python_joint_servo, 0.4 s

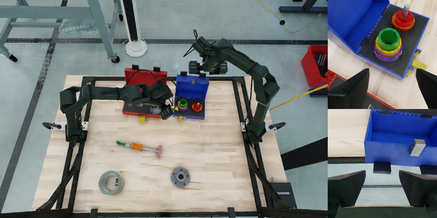R joints -45 108 103 -75 9 43, 300 -209 180, 23 1 -97, 0 100 1, 55. L joints 16 108 80 -19 -4 -5, 149 -24 131, 25 -62 -74, -93 -37 0, 52. Camera -304 10 1007, 43 -1 -90, 0 -100 1
right.servo_j([-0.793, 1.888, 1.795, -1.306, 0.162, 0.751])
right.gripper.move(0.055)
left.servo_j([0.279, 1.889, 1.394, -0.340, -0.071, -0.082])
left.gripper.move(0.052)

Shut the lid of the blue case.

right.servo_j([-0.830, 1.998, 1.954, -1.415, 0.129, 0.810])
right.gripper.move(0.056)
left.servo_j([0.279, 1.889, 1.395, -0.341, -0.071, -0.081])
